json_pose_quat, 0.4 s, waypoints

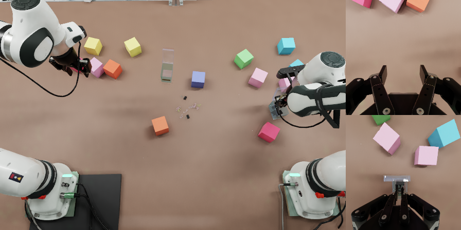R 309 -457 81, 1 0 -100, 18 -98 0, 14. L 379 391 241, 0 0 -100, -12 -99 0, 63. Camera -95 17 1036, 35 1 -94, 0 -100 -1
{"right": {"position": [0.309, -0.457, 0.081], "rotation": [0.000, 0.996, 0.090, 0.003], "gripper": 0.014}, "left": {"position": [0.379, 0.391, 0.241], "rotation": [0.002, -0.998, 0.058, 0.002], "gripper": 0.063}}

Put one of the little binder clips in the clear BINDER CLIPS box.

{"right": {"position": [0.301, -0.435, 0.130], "rotation": [-0.001, 0.996, 0.089, 0.007], "gripper": 0.028}, "left": {"rotation": [0.001, -0.999, 0.054, 0.001], "gripper": 0.061}}
